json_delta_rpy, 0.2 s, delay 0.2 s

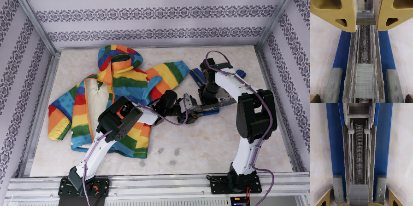R 342 -213 62, -3 7 -100, -98 -17 1, 10. L 336 -178 11, 16 -91 -38, -98 -17 1, 59. Camera -150 8 953, 49 1 -87, -2 -100 -1

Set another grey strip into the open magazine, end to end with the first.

{"right": {"position": {"x": -0.5, "y": -0.4, "z": -2.0}, "grip": 0.00}, "left": {"grip": 0.47}}
